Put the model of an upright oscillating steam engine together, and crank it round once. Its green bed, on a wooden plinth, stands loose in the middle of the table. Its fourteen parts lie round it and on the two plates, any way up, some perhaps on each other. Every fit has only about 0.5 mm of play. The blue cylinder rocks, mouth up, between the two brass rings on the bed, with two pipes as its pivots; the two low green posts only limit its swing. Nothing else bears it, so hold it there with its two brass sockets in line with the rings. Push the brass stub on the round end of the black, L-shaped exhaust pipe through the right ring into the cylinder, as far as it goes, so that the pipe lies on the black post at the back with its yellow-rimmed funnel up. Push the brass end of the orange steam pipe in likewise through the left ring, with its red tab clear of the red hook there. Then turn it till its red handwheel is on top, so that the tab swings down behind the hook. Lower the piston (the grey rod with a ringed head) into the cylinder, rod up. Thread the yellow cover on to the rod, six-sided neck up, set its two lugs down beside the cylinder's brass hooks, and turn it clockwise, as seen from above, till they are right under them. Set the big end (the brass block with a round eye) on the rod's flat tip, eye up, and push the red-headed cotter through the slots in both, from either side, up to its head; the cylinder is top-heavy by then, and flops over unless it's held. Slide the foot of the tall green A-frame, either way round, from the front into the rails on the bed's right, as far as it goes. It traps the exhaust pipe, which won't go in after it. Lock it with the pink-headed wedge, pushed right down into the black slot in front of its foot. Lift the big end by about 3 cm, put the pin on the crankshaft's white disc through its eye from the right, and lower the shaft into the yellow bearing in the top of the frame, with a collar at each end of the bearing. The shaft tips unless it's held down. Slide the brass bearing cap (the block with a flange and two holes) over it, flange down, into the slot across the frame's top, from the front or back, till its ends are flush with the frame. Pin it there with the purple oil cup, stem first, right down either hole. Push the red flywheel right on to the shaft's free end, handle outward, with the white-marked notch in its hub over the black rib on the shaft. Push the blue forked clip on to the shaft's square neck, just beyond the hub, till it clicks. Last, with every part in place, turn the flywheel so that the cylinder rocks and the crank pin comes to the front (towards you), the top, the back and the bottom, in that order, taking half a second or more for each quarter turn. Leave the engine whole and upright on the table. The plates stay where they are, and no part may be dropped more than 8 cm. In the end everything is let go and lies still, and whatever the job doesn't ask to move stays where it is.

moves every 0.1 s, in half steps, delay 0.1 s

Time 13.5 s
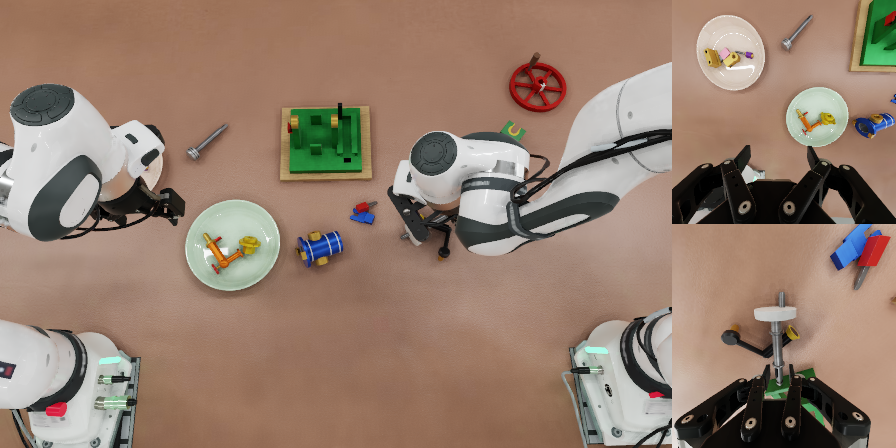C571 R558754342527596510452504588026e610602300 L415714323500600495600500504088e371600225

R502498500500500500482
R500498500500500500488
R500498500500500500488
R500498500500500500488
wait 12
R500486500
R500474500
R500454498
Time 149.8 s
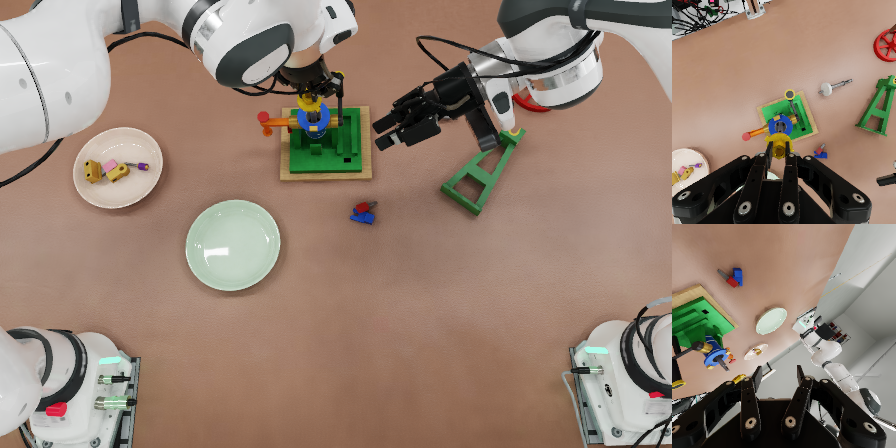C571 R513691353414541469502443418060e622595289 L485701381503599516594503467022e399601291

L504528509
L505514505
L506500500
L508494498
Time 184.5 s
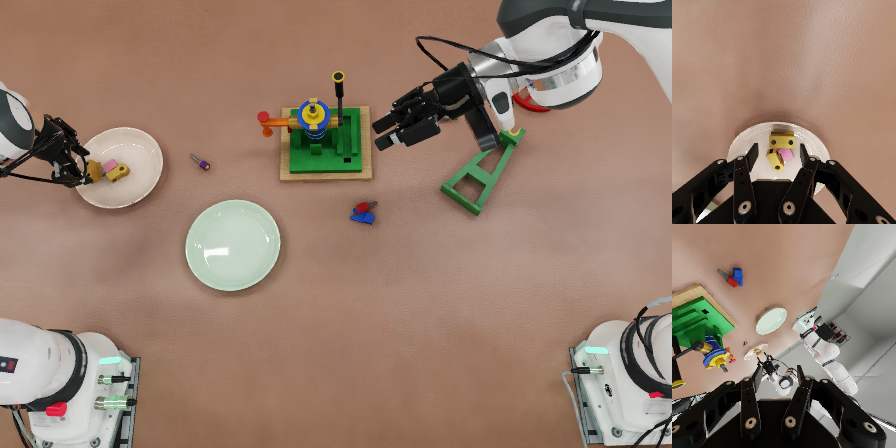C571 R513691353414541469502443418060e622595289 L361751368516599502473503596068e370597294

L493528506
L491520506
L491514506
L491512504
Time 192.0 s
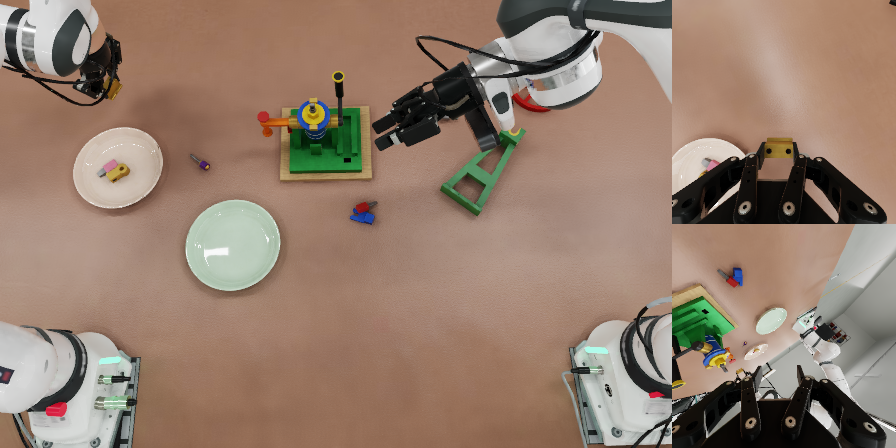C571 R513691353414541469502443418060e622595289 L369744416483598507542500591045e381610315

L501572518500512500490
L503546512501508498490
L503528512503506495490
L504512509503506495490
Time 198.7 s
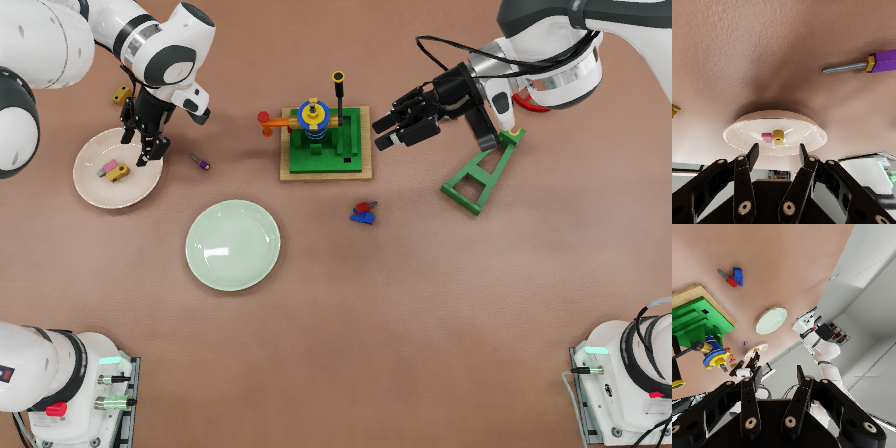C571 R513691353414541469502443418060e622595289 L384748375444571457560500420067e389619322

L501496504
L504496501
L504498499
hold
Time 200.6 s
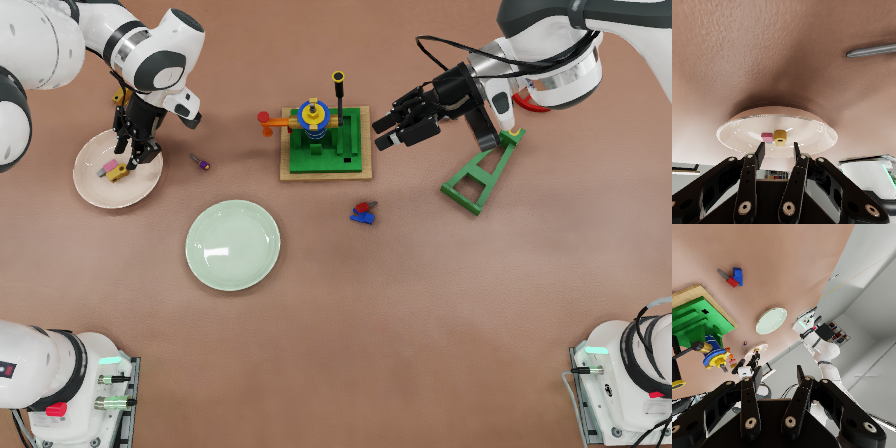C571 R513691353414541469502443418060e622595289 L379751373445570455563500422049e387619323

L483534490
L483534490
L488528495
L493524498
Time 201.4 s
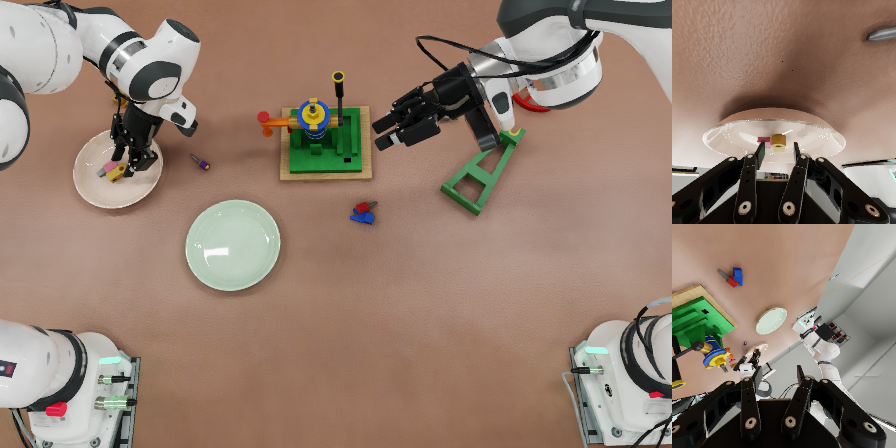C571 R513691353414541469502443418060e622595289 L376755371445571456563500422049e386619323

L498512500
L500508500
L502504501
hold
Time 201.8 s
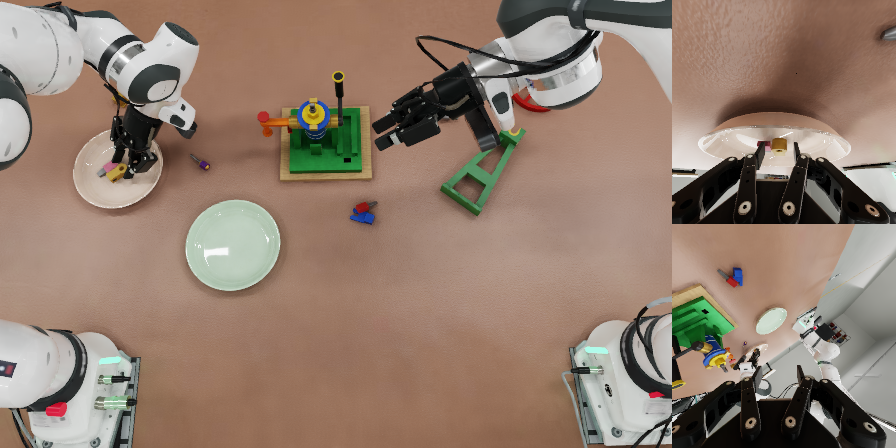C571 R513691353414541469502443418060e622595289 L376757370445571456563500422049e386620324

L503498503
L501498504
L501498504
L499498502
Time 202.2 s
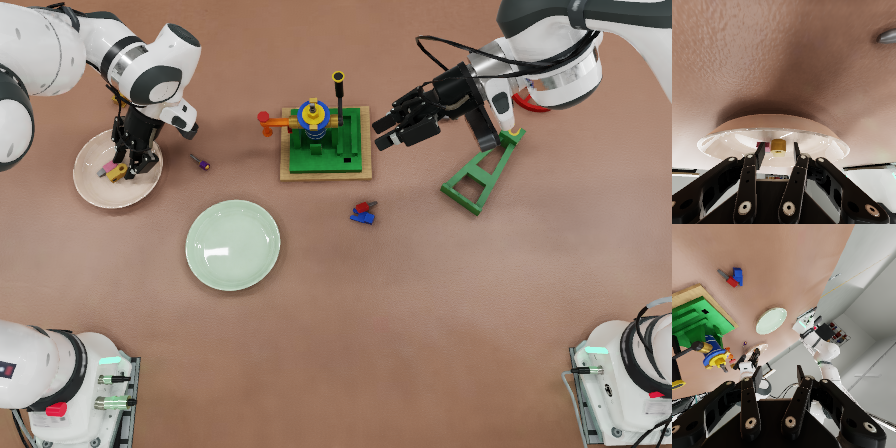C571 R513691353414541469502443418060e622595289 L376757371444571456562501422049e387620324

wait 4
L500498500500500500460
L500498500500500500460
L500498500500500500460
L500498500500500500468
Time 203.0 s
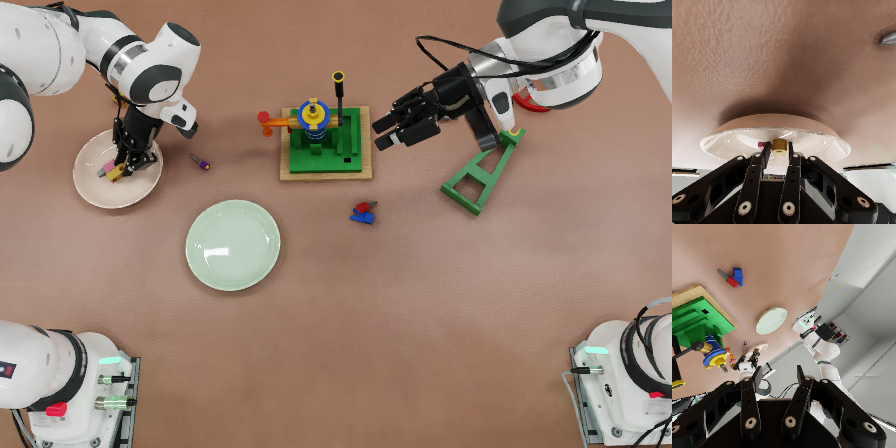C571 R513691353414541469502443418060e622595289 L376756371444571456562501422028e387620324

L500500498500500500475
L500500498500500500475
L501500498500500500475
L500500498
L500500498
L500500498
L500500498
L500500498
L500500498
L500500498
L501500498
L500500498
L500500498
L500500498
L500500498
L500488498
L500474498
L500454498
L500434498
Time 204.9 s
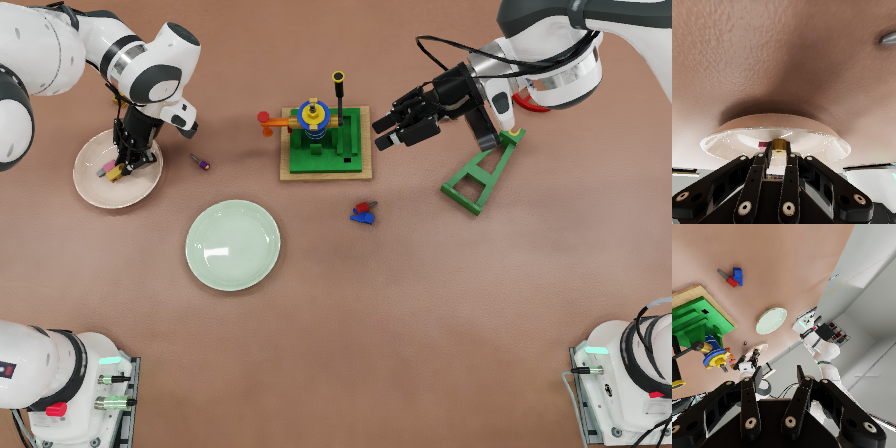C571 R513691353414541469502443418060e622595289 L376756371444571456562501422025e386619323

L501424498
L503424497
L502442493
L501460489
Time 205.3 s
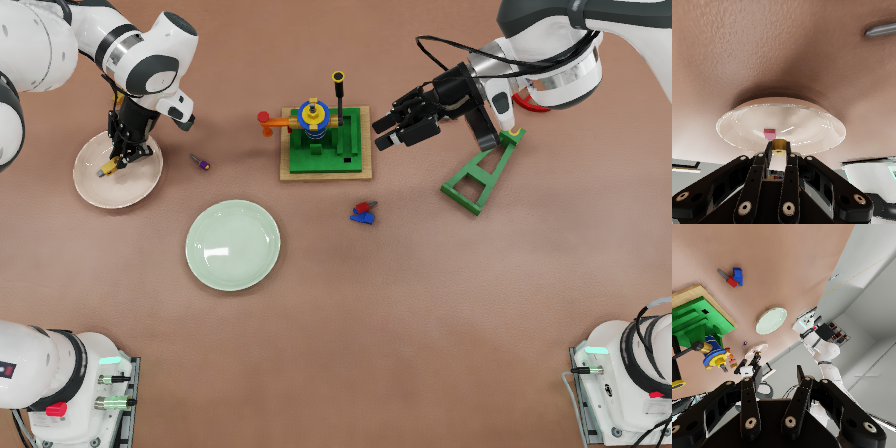C571 R513691353414541469502443418060e622595289 L376749372444571457563503422025e386617321

L501474487495502497490
L501482487495502497490
L503484487495502495490
L504484491
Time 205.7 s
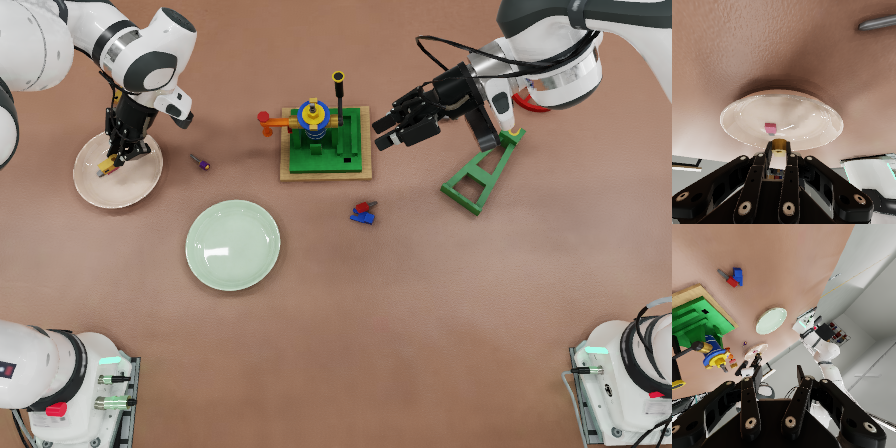C571 R513691353414541469502443418060e622595289 L376747372443570457563503422025e386615319

L502486493
L503490495
L505496495
L505502495
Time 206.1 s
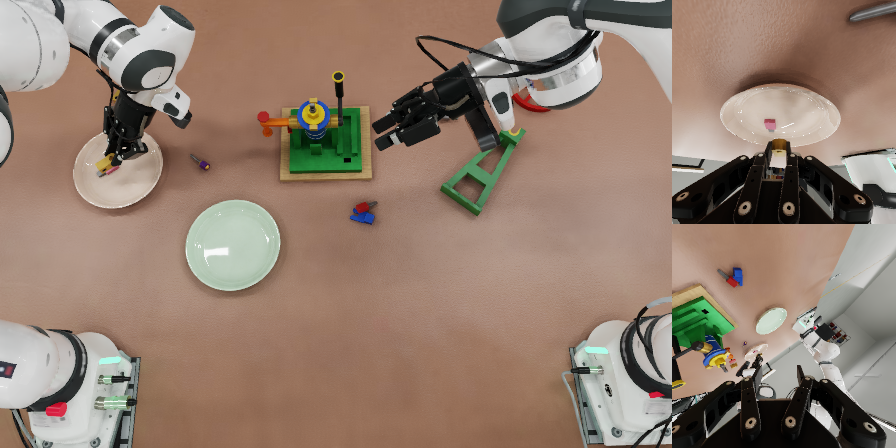C571 R513691353414541469502443418060e622595289 L375745371443570458561502421025e385614318

L505504497
L506506499
L504504501
L502504501
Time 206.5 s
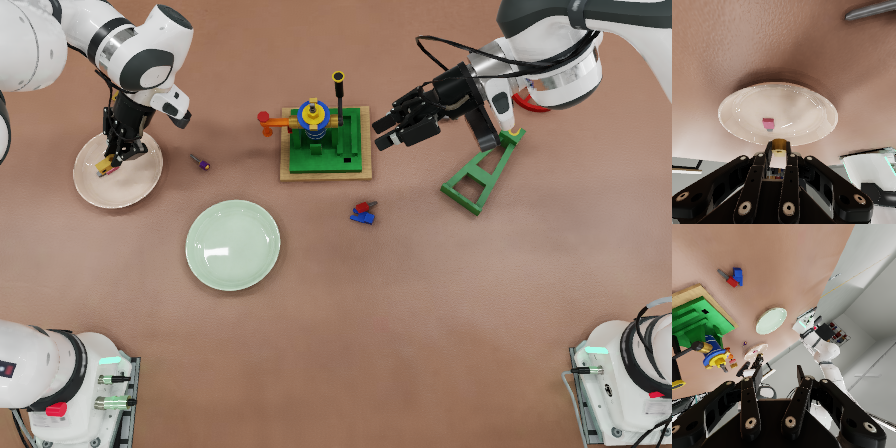C571 R513691353414541469502443418060e622595289 L376745371444571457562501422025e385613318

L502504501
L501504504
L501504504
L501504504
L501504504
R498500507508496506500 L522492505504504493490
R495500512517492510500 L545482507508508483490
R490500525534486520500 L583456512514514467490
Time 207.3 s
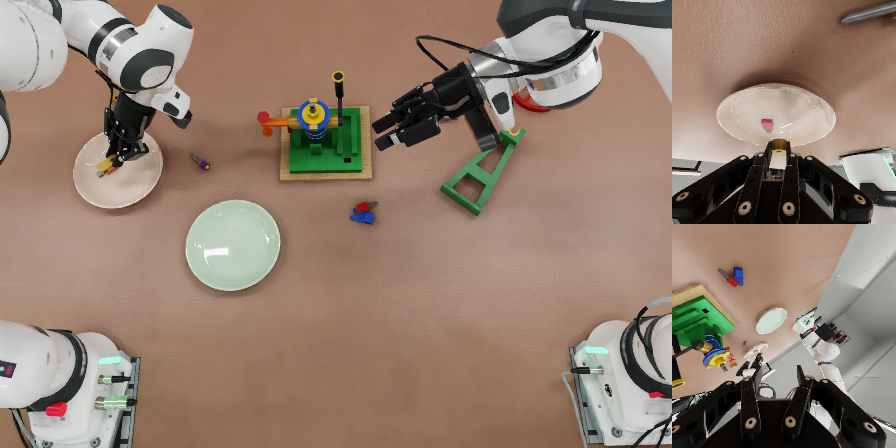C571 R513691353414541469503445417060e622595289 L377745371445572457562500421025e385613317

R483500537544480528500 L612428511519520454490
R476502551554474536500 L634402507525524444490
R469504564562472542500 L643384503530528439490
R463506573565470545500 L646380500532530438490
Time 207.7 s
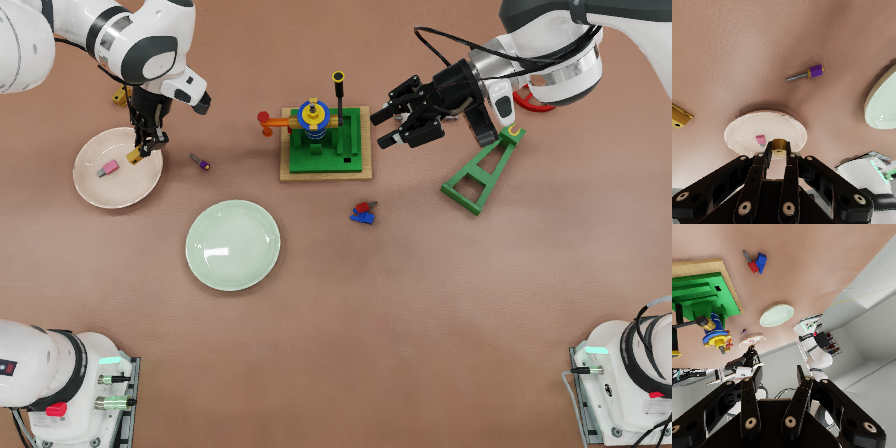C571 R513690356413538469519468407060e622596292 L397737374462586467553492416025e384606309

R460508578568468547500 L644382499532530438490
R460508578568468547500 L644390499532530438490
R460508578568468547500 L645398501532528438490
R461508576570468546500 L647404504531528436490
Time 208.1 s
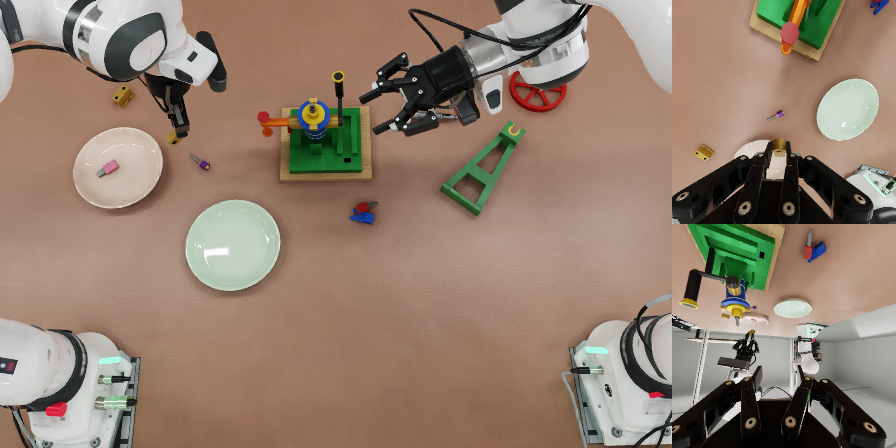C571 R509690364411530467538509408060e620600302 L423720376491598484536489408025e382597291

R463510575569466544500 L650406507531528436490
R468512568564468540500 L653408511531528436490
R470514561558470535500 L658410512532528438490
R475516550548476527500 L664418514533528436490
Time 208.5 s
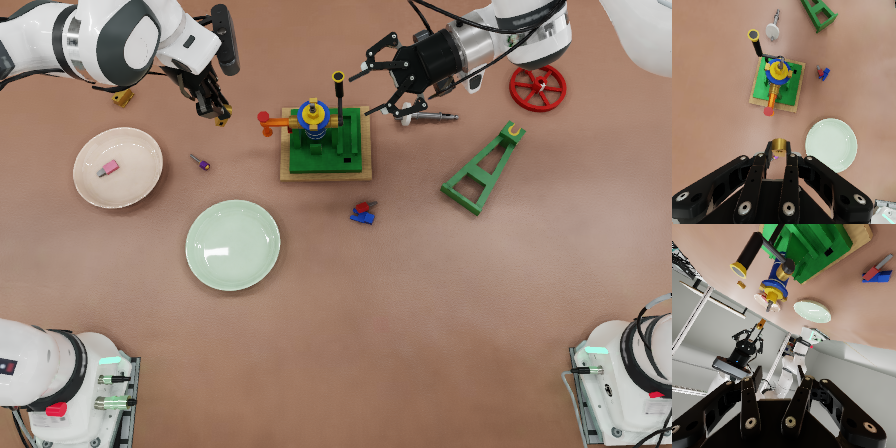C571 R505690373410522462544549424060e618607313 L448705377526597497519492402025e381594281

R481516540538480521500 L669424515533528434490
R488516528524486513500 L657448518532526438490
R492514518512490505500 L644470521529524443490
R497514511507494502500 L604508527521518462490
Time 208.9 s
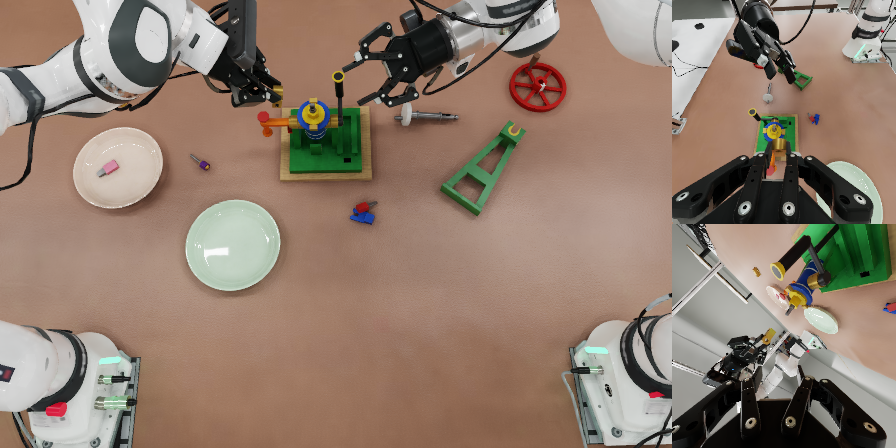C571 R503690377411520459543566438060e616611319 L474693378559580505502504400025e382593279

R498514509504494501500 L572538533514512476490
R498514507 L542556537507504488490
R498514507 L526560537502500493490
R498514509 L518544529
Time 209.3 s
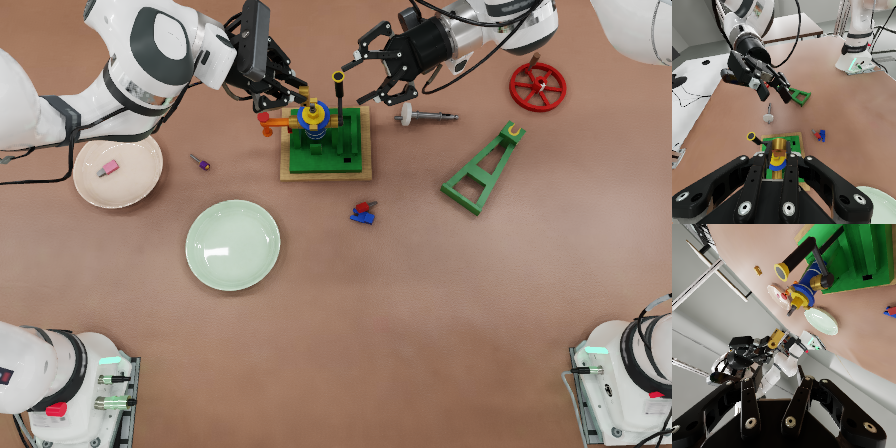C571 R502690378411520458543568440060e616612320 L483697379570571505496511401025e385595285

R498512507 L516524523
R499508504 L513508519
L513500517
L510500516
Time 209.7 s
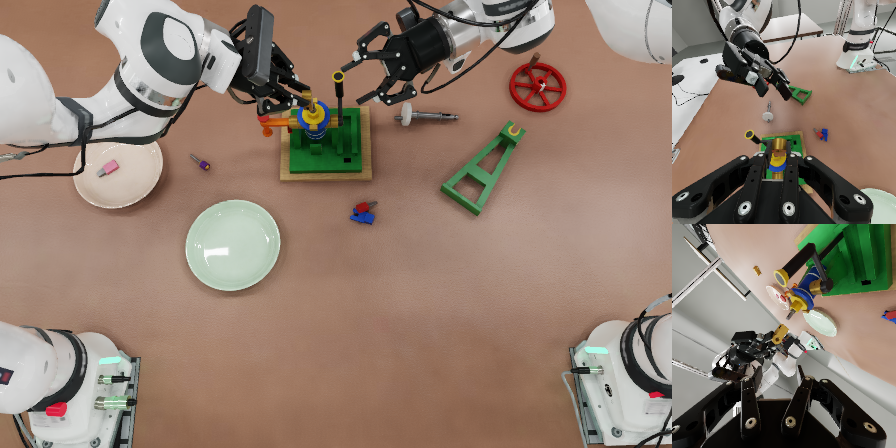C571 R502692379412520457544568441060e616614321 L484701380571571505496511401025e386597289

R500496498 L510502514
R499496496 L509504512
R499498496 L508506508
R501498496 L506506507
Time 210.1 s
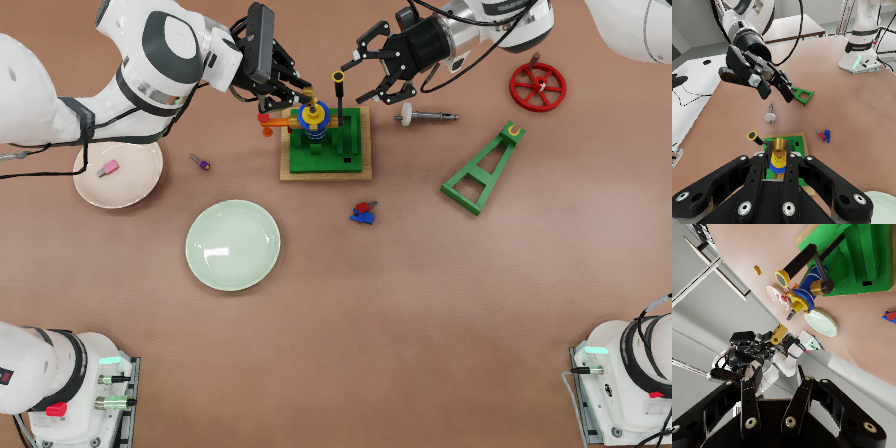C571 R502692379412520457544568441060e616614322 L485700382571570506497512401025e386597289

R501498496 L503504503
R501498496
hold
L498496500
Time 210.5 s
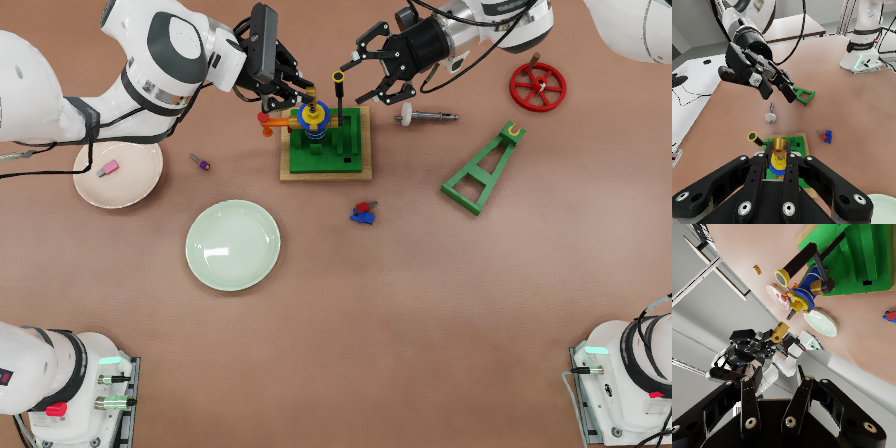C571 R502692379412520457544568441060e615614322 L485701382571570506497512401025e387597290

L496496499
L496498499
L498498499
L497498497
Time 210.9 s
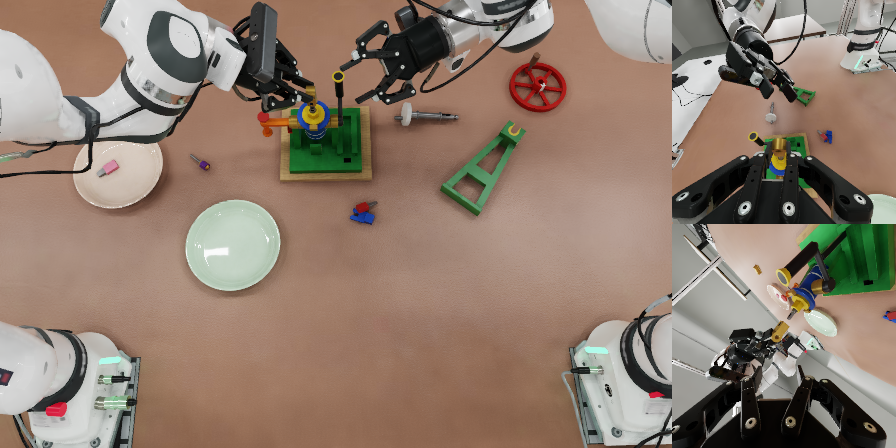C571 R502691379412520457544568442060e615614321 L485701383571570506497512401025e387597291

R501504498 L499498496
R501504498 L499498496
L497498497
L497498497
L497498497
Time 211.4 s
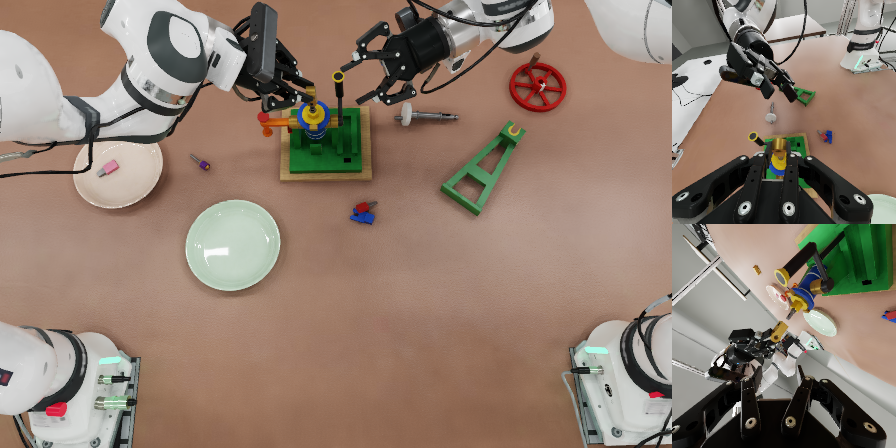C571 R502692379412520457544568441060e615614321 L485701383571570506497512401025e387597290

L497498497
L497498497
L497498497
L497498497
L499498496
L497500497502498501490
L497502497
L497506497502494501490
L498508499502492501490
L498508499504492501490
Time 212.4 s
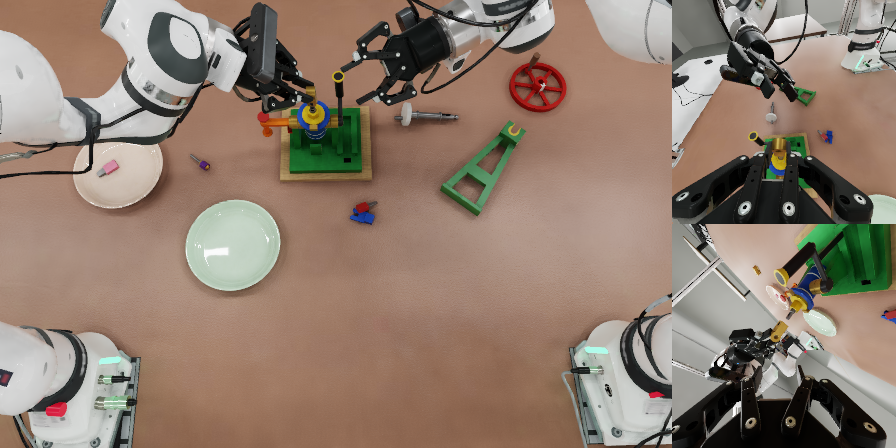C571 R502692379412520457544568441060e615614321 L485702383571570507498512401025e387597290

L497508497504492501490
L497508497504494501490
L495508497502494501490
L498506499
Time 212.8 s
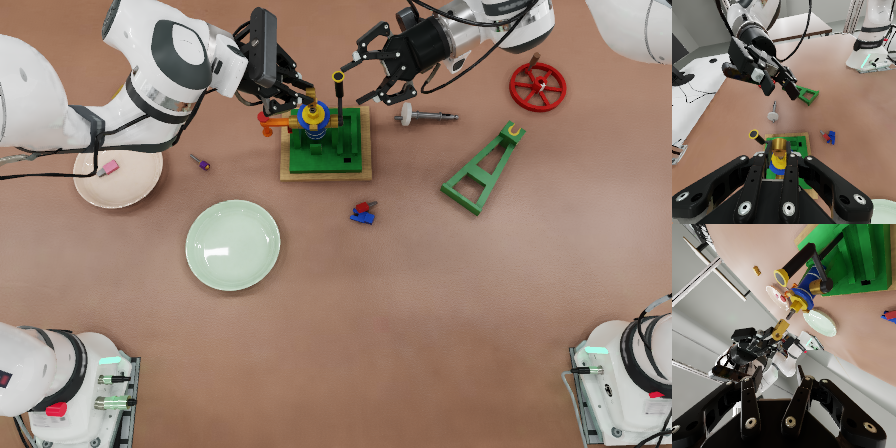C571 R502692379412520457544568441060e615614321 L485703383571570510501513401025e388597290

L498504499
L500504498
L500504498
L500506498
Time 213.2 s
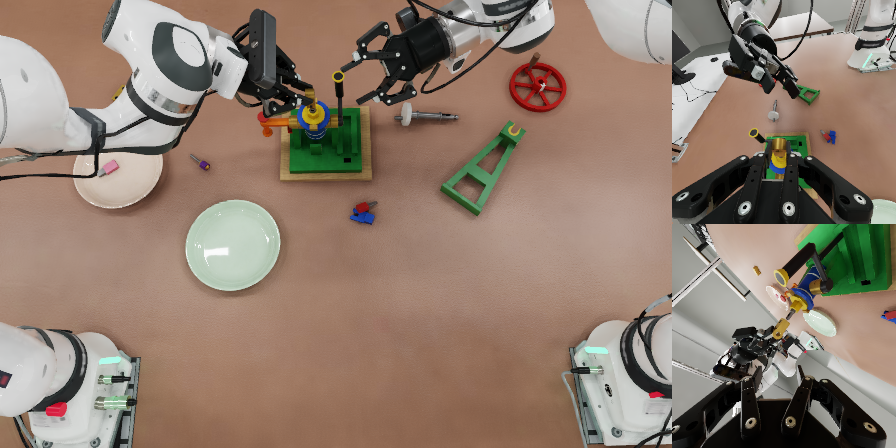C571 R502692379412520457544568441060e615614321 L485703383570570511502513401025e388597290

L500506500
L500510500
L502512501
L502512501
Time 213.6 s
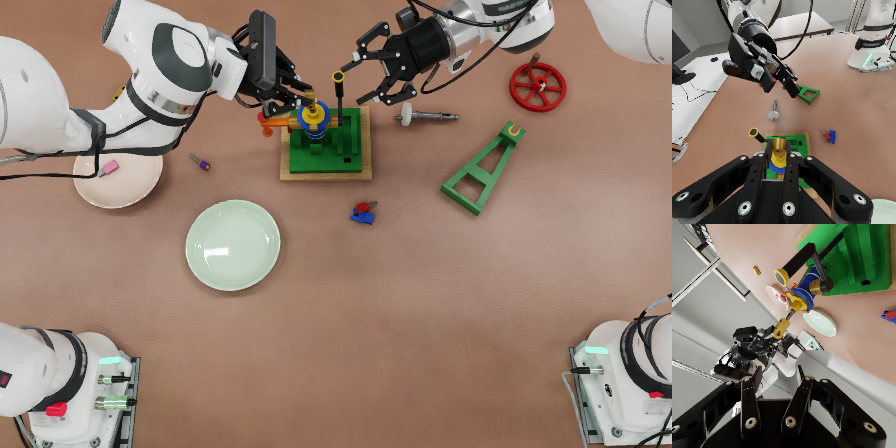C571 R502692379412520457544568441060e615614321 L485704383570570511502513401025e388597290

L502510501
L502510501
L505510503
L505508503
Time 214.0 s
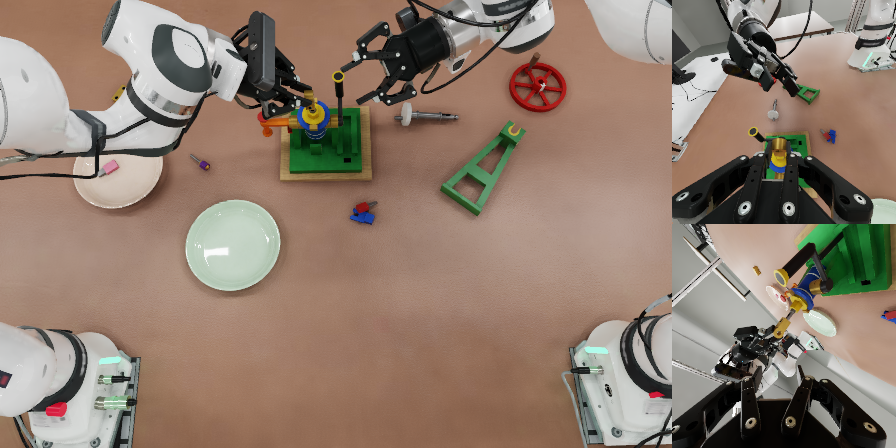C571 R502692379412520457544568441060e615614321 L484704383570570511503513401025e388597290

L504508501
L502508501
L500508502
L501508504
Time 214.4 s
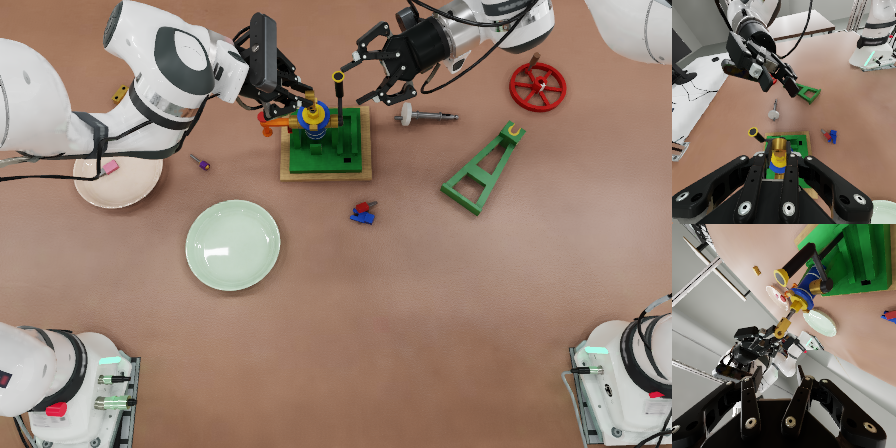C571 R502692379412520457544568441060e615614321 L485704382570570512503514401025e388597290

L499506504
L500506506
L500502506
L500500506
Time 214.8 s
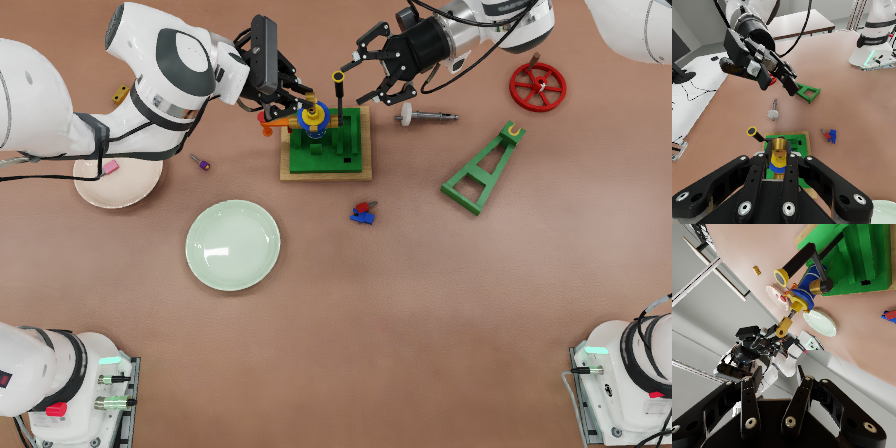C571 R502692379412520457544568441060e615614321 L485705382570571512503514401025e388597290

L500498506
L500498506
L501498504
hold
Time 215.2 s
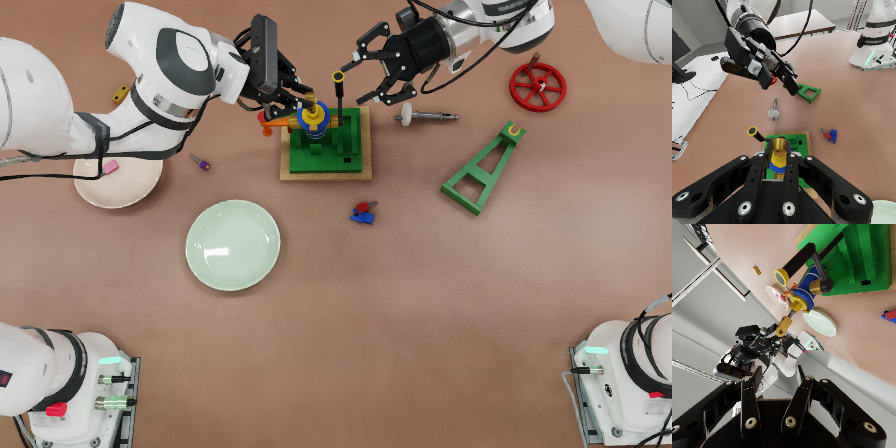C571 R502692379412520457544568441060e615614321 L485705383570570512503514401025e388598291

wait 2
L500504502
L500510502
L500516502
L500516502
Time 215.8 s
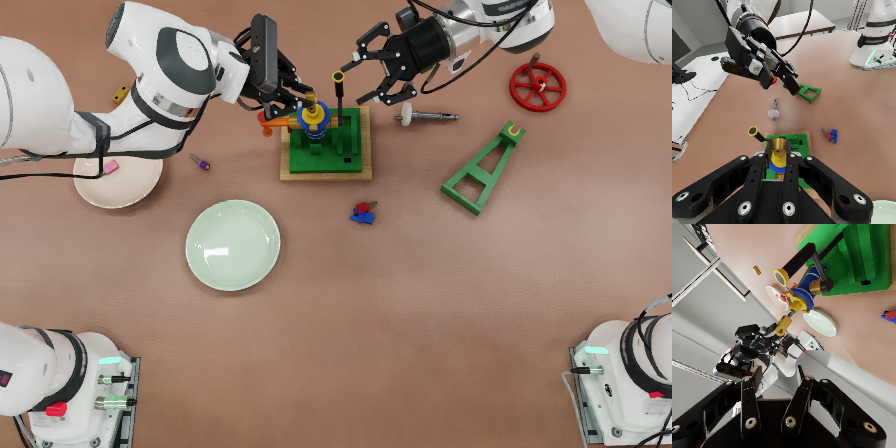C571 R502692379412520457544568441060e615614321 L485706383570570512503514401025e388598291

L501518504
L501520504
L501514504
L500510502
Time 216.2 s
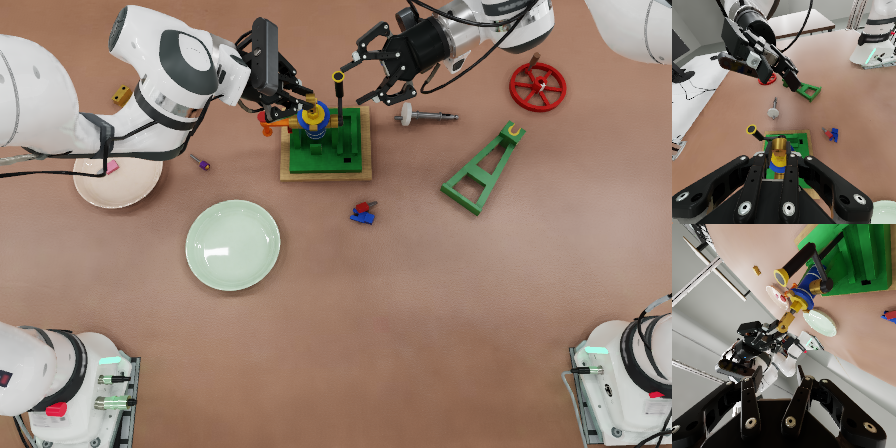C571 R502692379412520457544568441060e615614321 L485708383570570512503514401025e389598293

L500504502
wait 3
L501502504496500499490
L500500508489500499490
L501498510485502500490
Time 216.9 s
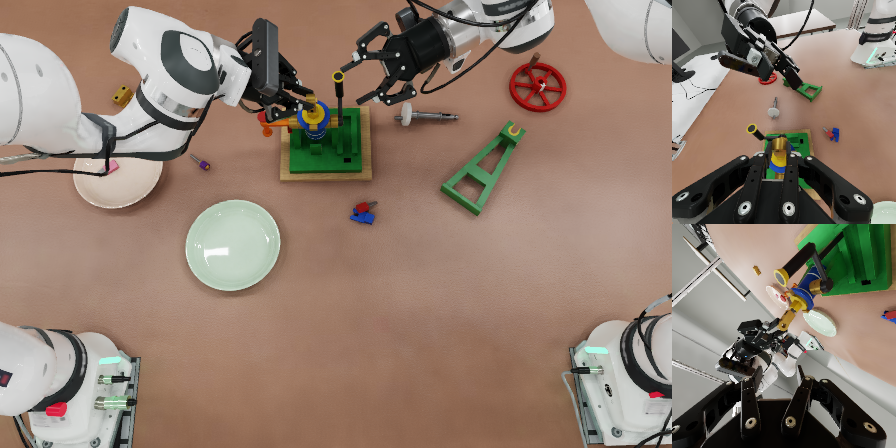C571 R502692379412520457544568441060e615614321 L485709384570570512503514401025e389599294

L501498512480502501490
L501498514478504502490
L501498514476504502490
L501498514476504502490
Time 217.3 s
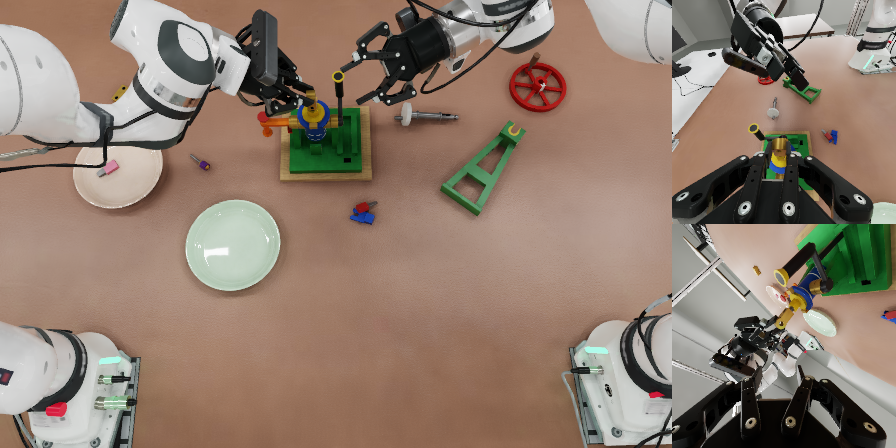C571 R502692379412520457544568441060e615614321 L485709386571570507503507400025e389600296

L499498513476504504490
L499500513476504504490
L499500513478504503490
L499500513476504504490
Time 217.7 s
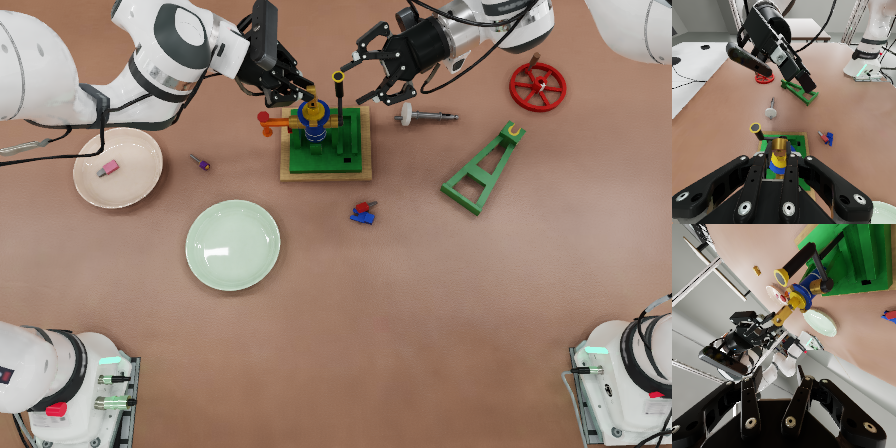C571 R502692379412520457544568441060e615614321 L485709388572569500502497400025e389602300

L499500513477504506490
L499500513477506506490
L499502513477506506490
L499502513477504506490
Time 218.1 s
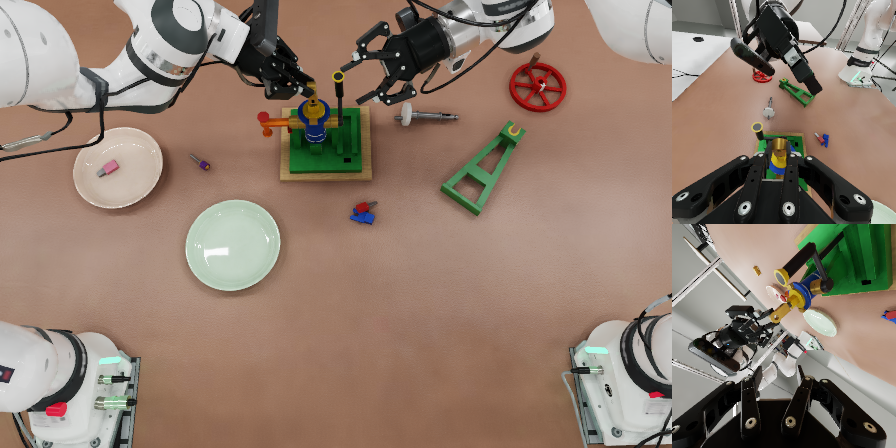C571 R502692379412520457544568441060e615614321 L485709391572569493501489401025e389604304

L497502513477504506490
L499502511477504506490
L499502511477504506490
L499504511477504506490
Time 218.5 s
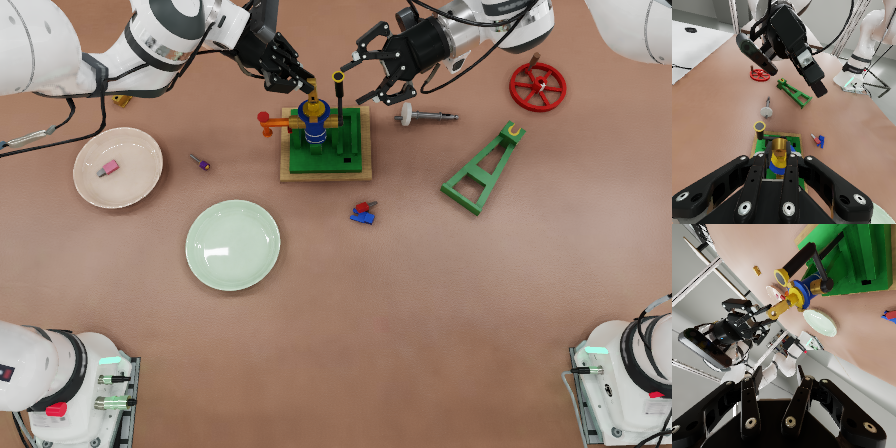C571 R502692379412520457544568441060e615614321 L485709393573567486500480402025e389607309

L499504513477506506490
L498502507481504507490
L499502504485504508490
L498502500492502508490
